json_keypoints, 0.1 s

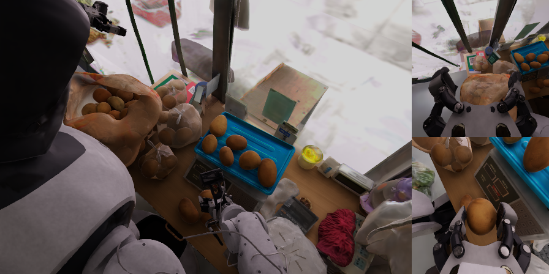R 283 -168 147, 28 66 -70, 85 -51 -14, 67. L 460 350 489, 79 -21 -57, -26 -97 1, 120. Camera 60 -326 958, 42 33 -85, 61 -79 0
{"right": {"points": [249.5, -247.8, 230.3, 245.5, -146.3, 152.9, 319.6, -190.5, 140.3]}, "left": {"points": [365.2, 375.2, 557.7, 442.3, 281.8, 489.5, 478.2, 417.3, 488.6]}}

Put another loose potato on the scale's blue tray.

{"right": {"points": [266.6, -247.4, 273.1, 280.4, -156.2, 192.9, 320.4, -179.2, 187.1]}}
